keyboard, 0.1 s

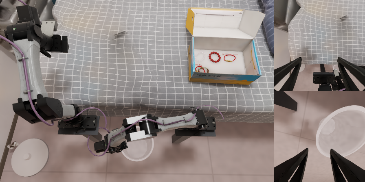R -106 1152 116, 11 99 2, 94 -11 31, 53. L -355 643 486, 0 89 46, 100 0 1, 90. Camera 1470, 0 92 39, 100 0 0

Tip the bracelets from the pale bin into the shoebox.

esc
